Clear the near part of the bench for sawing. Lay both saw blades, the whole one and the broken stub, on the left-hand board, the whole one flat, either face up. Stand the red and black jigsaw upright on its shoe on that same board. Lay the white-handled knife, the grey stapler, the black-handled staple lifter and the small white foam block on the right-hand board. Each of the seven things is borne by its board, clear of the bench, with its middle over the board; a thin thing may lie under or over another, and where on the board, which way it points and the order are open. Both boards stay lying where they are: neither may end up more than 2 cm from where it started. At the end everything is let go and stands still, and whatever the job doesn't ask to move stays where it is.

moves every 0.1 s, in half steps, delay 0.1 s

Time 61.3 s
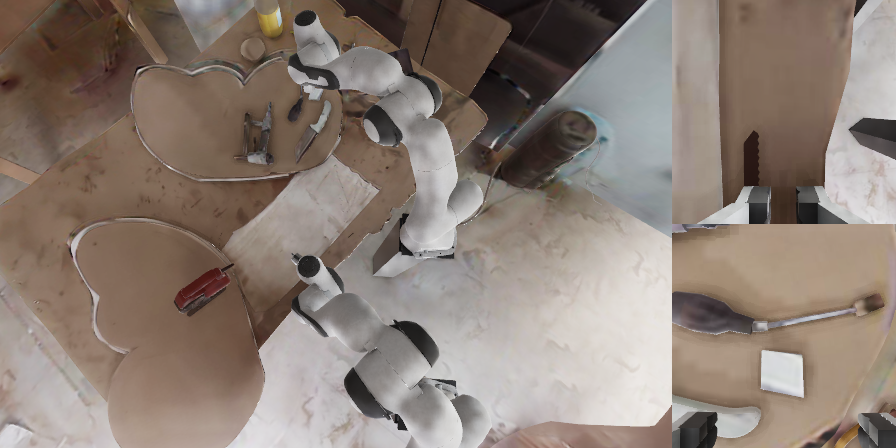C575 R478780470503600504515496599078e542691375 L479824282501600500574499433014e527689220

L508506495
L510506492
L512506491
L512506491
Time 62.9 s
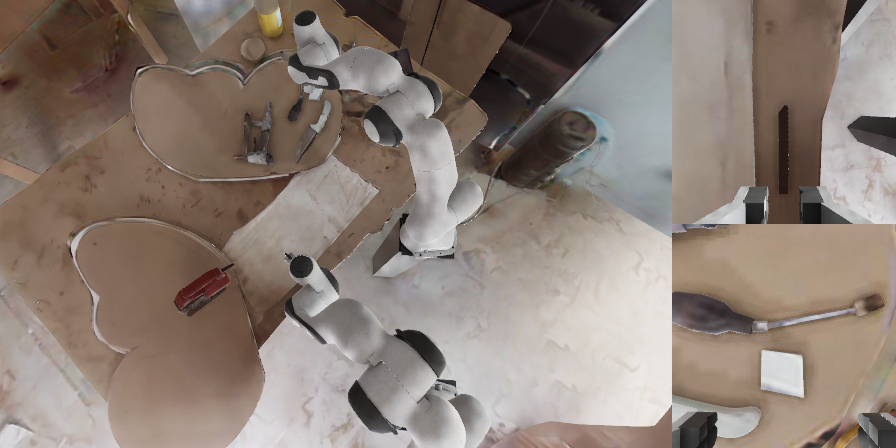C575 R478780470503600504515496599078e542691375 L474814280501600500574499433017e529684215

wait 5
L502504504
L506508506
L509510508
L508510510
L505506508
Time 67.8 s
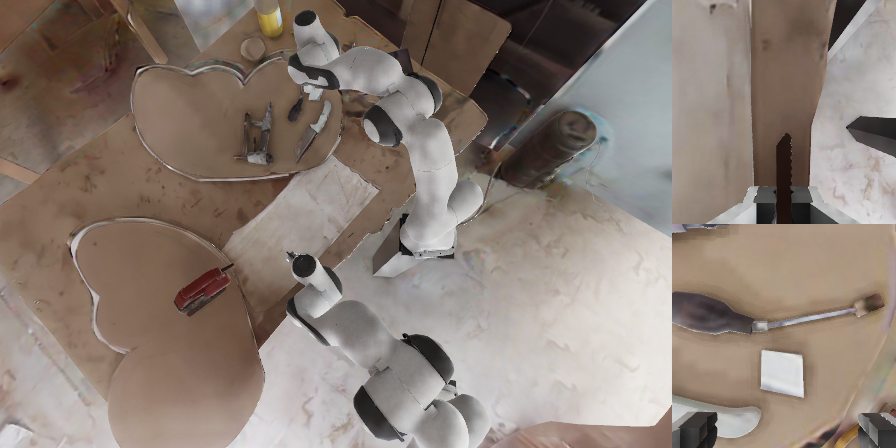C575 R478780470503600504515496599078e542691375 L476808281501600501574500433007e531680213

hold
L501506498
hold
hold
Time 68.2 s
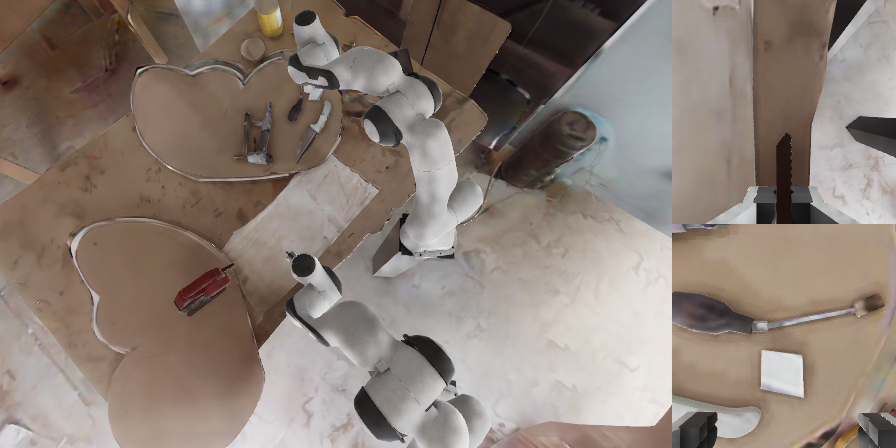C575 R478780470503600504515496599078e542691375 L476808281501600500574500433007e531680213

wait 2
L487500490500496500493e495500497
L451500462500486500493e480502486
L402500419499472502493e461504468
L365500374499460502493e445506451
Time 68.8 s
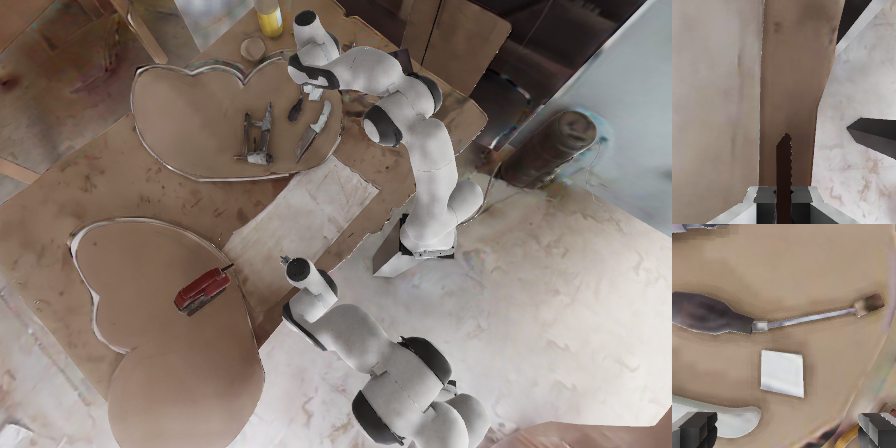C575 R478780470503600504515496599078e542691375 L469808275501600501580500440007e529680210

L354502342497452501493e442506438
L359500317497448501493e442506429
L368500299499448502493e446506419
L389500291499448502493e455506415
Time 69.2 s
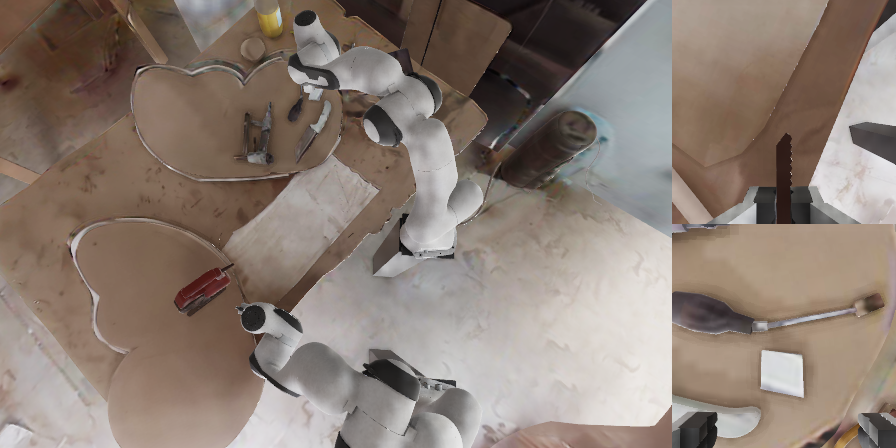C575 R478780470503600504515496599078e542691375 L438808239499600500596501473007e517681197

L414502299499450502493e464506419
L442502327497460501493e473506431
L463502369497470501493e485504447
L483500427500482500493e490502469
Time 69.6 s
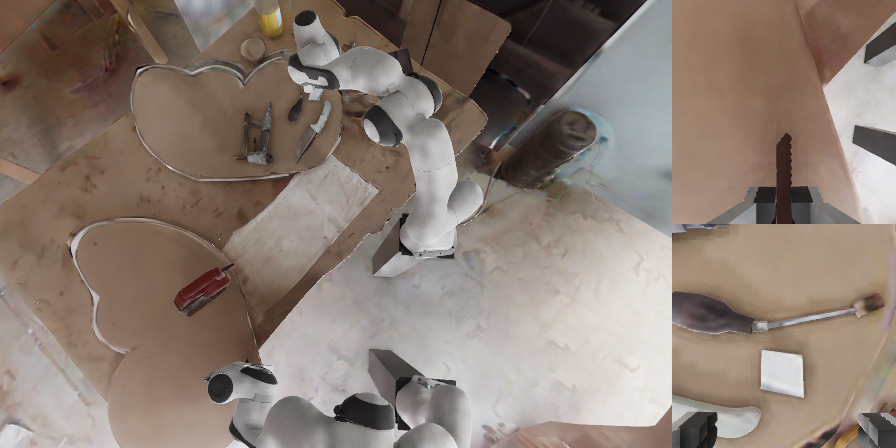C575 R478780470503600504515496599078e542691375 L421808197498600498600502508007e510682181

L495500481e497502489
L502500508
L500500507
hold
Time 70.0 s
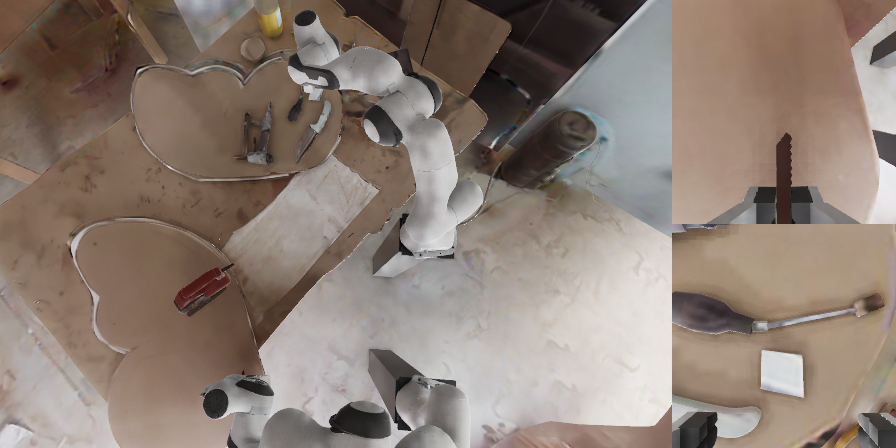C575 R478780470503600504515496599078e542691375 L419808191498600498599502513007e509683177

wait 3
L497514494
L493528489
L493528489
L497516498
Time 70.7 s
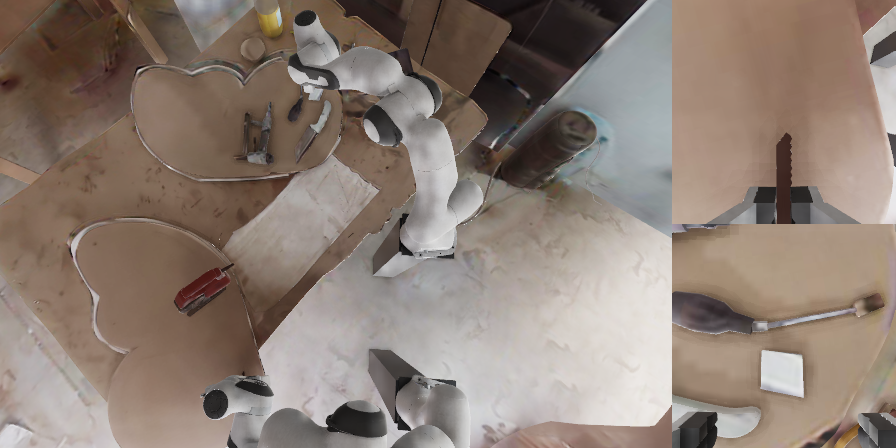C575 R478780470503600504515496599078e542691375 L418812190499600498599501513007e507684177

L501502503
L501502503
L500502500499500502514
L500502500499500502512
